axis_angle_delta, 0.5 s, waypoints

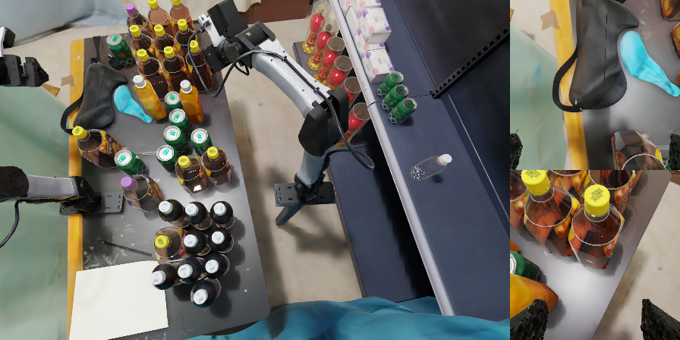R 373 -77 260, 53 41 -74, 60 -80 -1, 61. L 272 404 313, 48 0 -88, -1 -100 -1, 94. Camera -206 -141 896, 32 -5 -95, -6 -100 4

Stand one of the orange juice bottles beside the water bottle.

right position: -7.0 8.4 0.5; rotation: -0.11 0.05 0.99 14.5; gripper: 6.2
left position: 0.0 0.0 0.0
